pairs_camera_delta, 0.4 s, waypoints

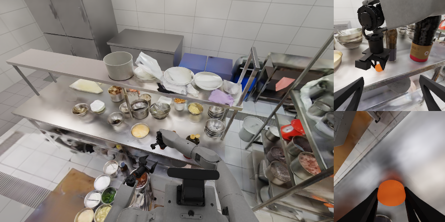R -43 328 1376, -1 68 73, -52 -63 58, 41. L -114 370 1148, 61 -47 64, 79 45 -41, 89. Camera 1251, 1 -68 -73

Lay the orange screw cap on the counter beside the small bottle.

R: position x=+0 y=+5 z=+2 rotation rx=-0.4 ry=+0.0 rz=-0.1 grip=-14 | L: position x=+0 y=+0 z=+0 rotation rx=+0.0 ry=-0.1 rz=+0.0 grip=+1
